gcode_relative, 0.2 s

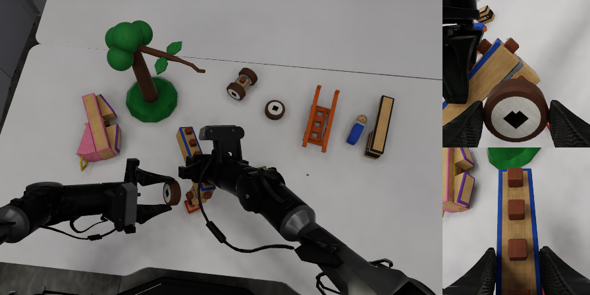R 333 59 155, 38 57 -73, 35 -82 -46, 31. L 254 113 156, 31 -83 -47, -86 -4 -50, 51. Camera 108 -23 870, 34 5 -94, 15 -99 0

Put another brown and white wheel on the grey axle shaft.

T1 G91 G1 X0.9 Y0.7 Z0.9 A0.2 B0.1 C-0.5 S19.2
T2 G91 G1 X0.2 Y0.0 Z0.3 A0.0 B0.0 C0.0 S39.9
